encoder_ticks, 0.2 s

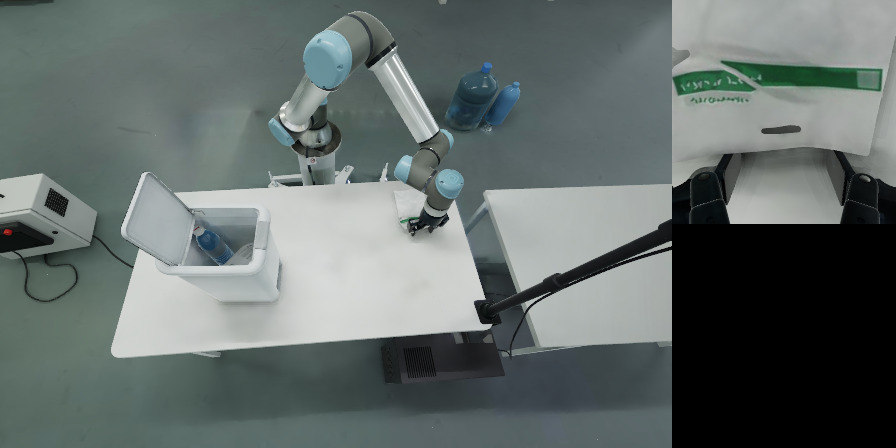R joints 167 -122 -99 -49 89 -138, 276 577 9, 0 -1 -100, -58 82 0, 65. Camera 851 481 959, -44 -19 -88, -41 91 1
3944,657,925,1496,3063,479,65

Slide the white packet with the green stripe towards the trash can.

3956,675,897,1508,3064,482,66
